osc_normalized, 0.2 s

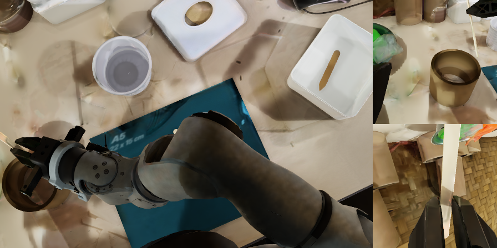R 295 191 161, 58 69 -43, -63 72 29, 7. L 156 292 183, 92 -31 -25, -31 -95 4, 82. Camera 139 -50 856, 13 2 -99, -41 -91 -7

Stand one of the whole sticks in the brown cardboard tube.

[-0.069, 0.105, -0.030, -0.038, -0.123, 0.169, 1.00, 0.000, 0.000, 0.000, 0.000, 0.000, 0.000, -1.00]
